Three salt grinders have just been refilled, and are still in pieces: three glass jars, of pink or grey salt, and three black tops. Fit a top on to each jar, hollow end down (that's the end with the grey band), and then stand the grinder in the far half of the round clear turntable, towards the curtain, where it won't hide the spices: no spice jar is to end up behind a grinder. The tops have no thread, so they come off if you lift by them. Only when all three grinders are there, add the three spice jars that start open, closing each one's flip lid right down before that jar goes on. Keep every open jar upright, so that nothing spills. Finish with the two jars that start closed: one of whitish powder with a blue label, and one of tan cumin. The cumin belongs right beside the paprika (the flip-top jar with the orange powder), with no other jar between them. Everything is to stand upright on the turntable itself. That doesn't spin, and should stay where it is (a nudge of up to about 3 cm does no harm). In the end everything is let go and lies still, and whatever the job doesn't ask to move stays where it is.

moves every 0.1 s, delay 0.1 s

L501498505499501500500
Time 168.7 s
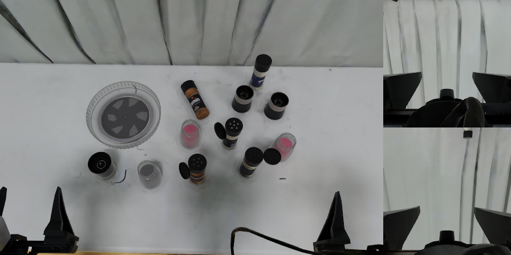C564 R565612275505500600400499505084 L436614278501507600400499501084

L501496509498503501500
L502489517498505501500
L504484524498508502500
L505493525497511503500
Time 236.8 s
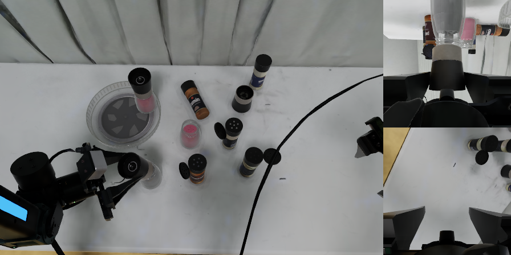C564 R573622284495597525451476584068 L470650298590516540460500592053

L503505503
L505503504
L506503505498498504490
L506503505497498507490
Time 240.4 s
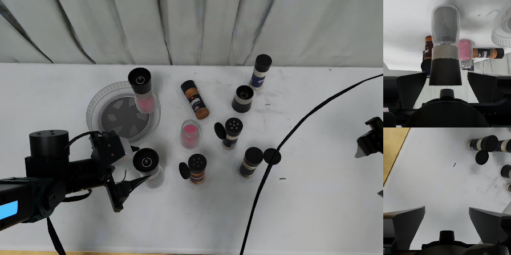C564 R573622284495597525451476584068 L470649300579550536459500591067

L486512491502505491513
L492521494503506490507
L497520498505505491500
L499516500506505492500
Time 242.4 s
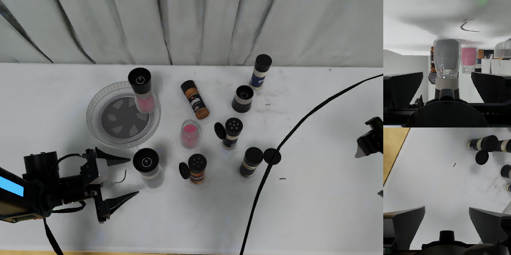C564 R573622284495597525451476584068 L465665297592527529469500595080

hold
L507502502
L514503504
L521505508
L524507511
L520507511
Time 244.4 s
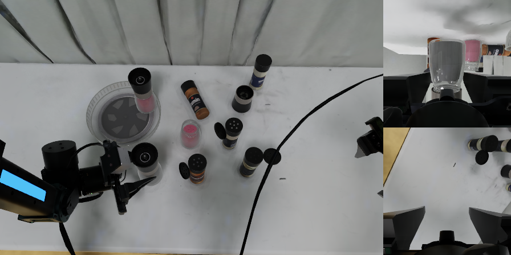C564 R573622284495597525451476584068 L476659301591529530468502595051

L502489499502502498490
L502492499503502498490
L502492500503502498490
L502491501504502498490
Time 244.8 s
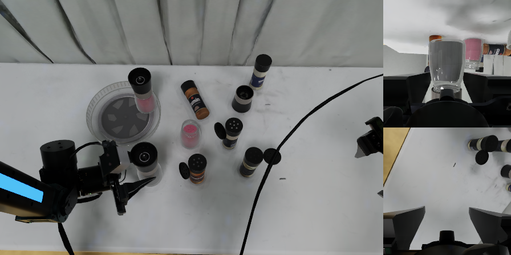C564 R573622284495597525451476584068 L476659300591529530468504595051

L502491501504502499490
L502492500503502499490
L502495499502502498490
L501497499
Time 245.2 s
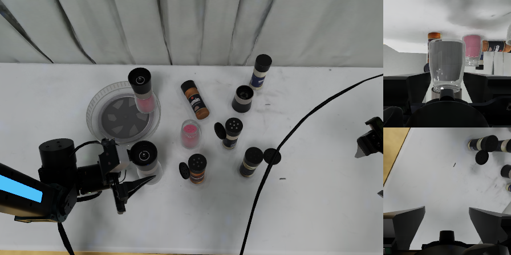C564 R573622284495597525451476584068 L476657301591527530468502595051

hold
hold
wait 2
L498494504
L496487509
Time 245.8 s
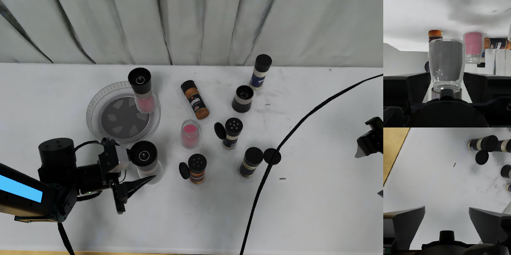C564 R573622284495597525451476584068 L476656301592526529469501595051

L491476518
L488468525
L482478528
L479491527
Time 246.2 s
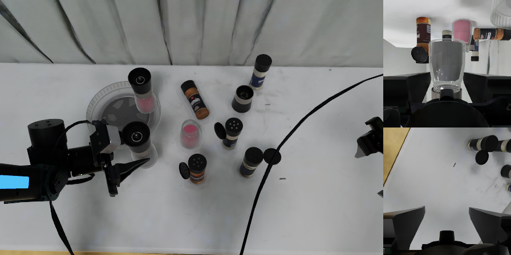C564 R573622284495597525451476584068 L472646311592525530469500595051

L482500521
L482503521
L481502524
L480502523
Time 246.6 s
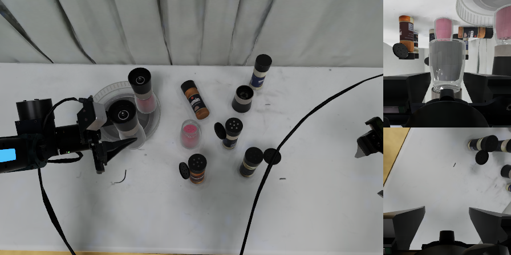C564 R573622284495597525451476584068 L464647322592526530469501595051

L480503522
L480503524
L481502523
L481501522
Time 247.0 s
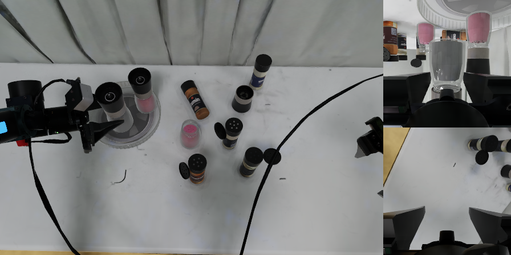C564 R573622284495597525451476584068 L455648333591527531468500595051

L481501523498502498490
L481501521498501498490
L485502523498501498490
L489502528498501498490
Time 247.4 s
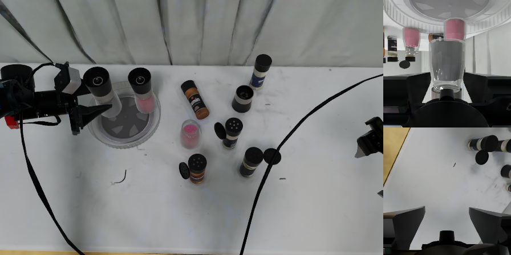C564 R573622284495597525451476584068 L447649344591528530469500595051

L495500520498501497490
L505500514497501497490
L512500515497501497490
L514500516498501498490
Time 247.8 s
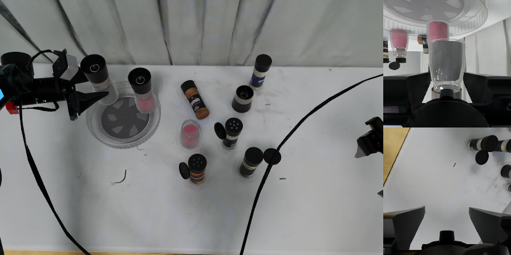C564 R573622284495597525451476584068 L446650352591527530469500595051

L515500513
L511501509
L508501507
L505502506
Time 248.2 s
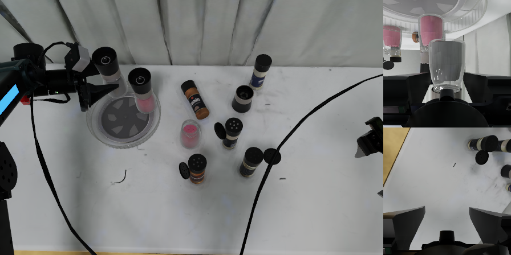C564 R573622284495597525451476584068 L451651356592527529470501595051

L506502506
L507502506
L507502505
L506502506
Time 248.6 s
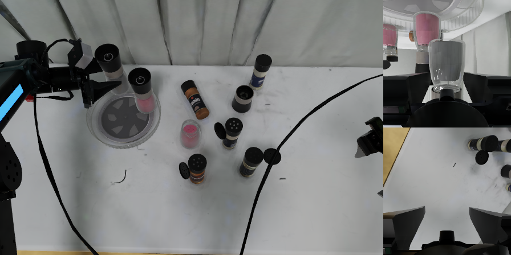C564 R573622284495597525451476584068 L453651358592526529470502595051

L504503505
L503503502
L501503501
L500503500
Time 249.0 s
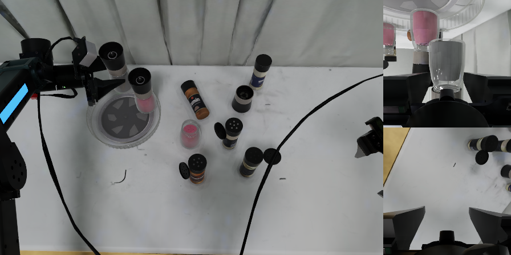C564 R573622284495597525451476584068 L455651360592526528470502595051

L500502500
L500502500
hold
hold
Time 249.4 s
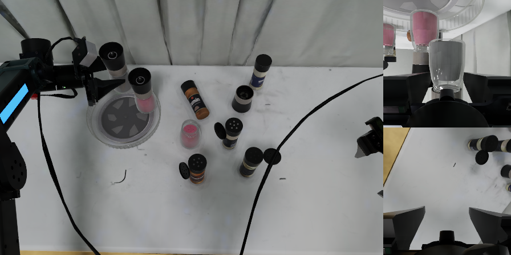C564 R573622284495597525451476584068 L455651360592526529470502595051

hold
hold
L500503500
L501506500501500499490
L500508500
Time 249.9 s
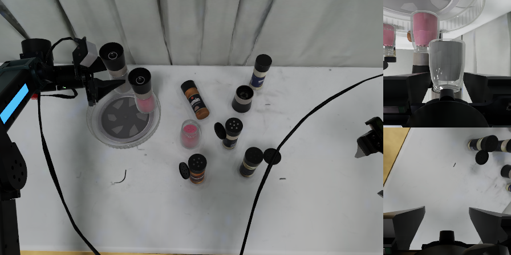C564 R573622284495597525451476584068 L455652360592527529470502595051

L500508500
L500505499
L500505499
L500506500
